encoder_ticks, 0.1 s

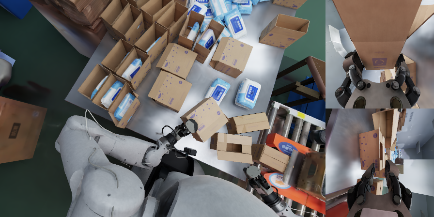R joints -29 -5 -42 -107 -130 52 -6, 196 -222 127, 53 81 -25, 30 9 95, 27. L joints 65 -41 6 -106 168 21 -61, 286 102 130, 89 -44 -11, -1 22 -97, 98. Camera 161 203 858, 18 7 -98, 42 -91 1
1715,1990,1572,825,571,2634,1976,27,2791,1585,2119,837,3956,2290,1358,98

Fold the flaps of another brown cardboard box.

1715,1992,1571,823,570,2629,1971,27,2782,1583,2130,836,3954,2290,1354,88
